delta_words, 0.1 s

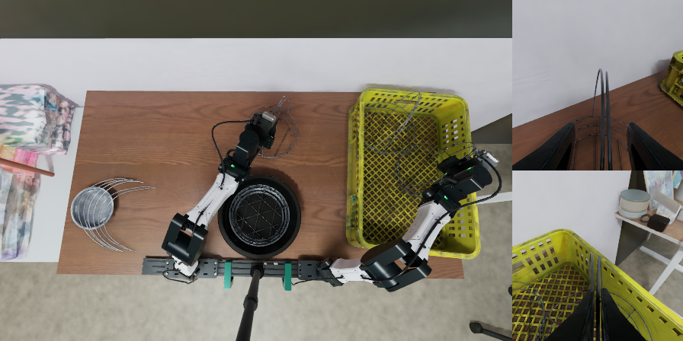R 668 822 223, 68 35 64, 69 -1 -73, 7. L 41 850 370, 47 28 84, 87 0 -49, 43. Camera 1102, -1 98 22, 100 1 0

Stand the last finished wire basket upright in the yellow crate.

R left 3 down 13 away 2 tipnear 1 cw 1 tipleft 1 close 7 L up 7 tipaway 1 open 1
